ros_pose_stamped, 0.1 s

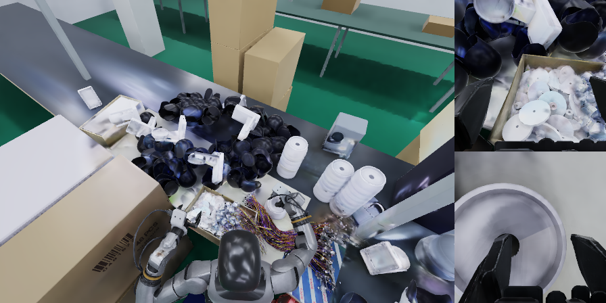R 363 -209 60, 37 19 -91, 70 -69 14, 50. L 233 208 214, 92 -26 -30, -27 -96 0, 82. Camera -89 29 1025, 62 4 -78, 5 -100 -1
right_pose: {position: {x: 0.3626, y: -0.2086, z: 0.0604}, orientation: {x: -0.896, y: -0.390, z: -0.213, w: 0.012}}
right_gripper: {position: 0.0502}
left_pose: {position: {x: 0.2326, y: 0.2078, z: 0.2140}, orientation: {x: 0.798, y: -0.109, z: 0.587, w: 0.081}}
left_gripper: {position: 0.0818}

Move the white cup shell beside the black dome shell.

right_pose: {position: {x: 0.3620, y: -0.2102, z: 0.0544}, orientation: {x: -0.896, y: -0.392, z: -0.210, w: 0.010}}
right_gripper: {position: 0.0105}
left_pose: {position: {x: 0.2326, y: 0.2078, z: 0.2140}, orientation: {x: 0.798, y: -0.109, z: 0.587, w: 0.080}}
